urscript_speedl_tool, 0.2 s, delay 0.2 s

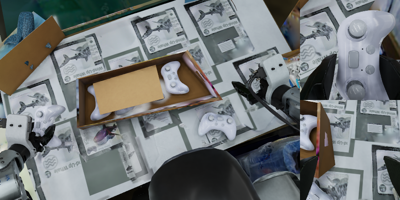R 267 598 233, -34 67 66, 89 2 45, 80. L -292 657 111, 13 70 70, 99 -6 -13, 52. Camera 771, 0 96 27, 100 0 0

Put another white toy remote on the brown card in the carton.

speedl(in_tool([0.000, 0.000, 0.000, 0.00, 0.00, 0.00]), a=5) # right
rq_move(0) # right
speedl(in_tool([0.043, 0.145, 0.051, 0.16, 0.14, -0.14]), a=5) # left
rq_move(220) # left
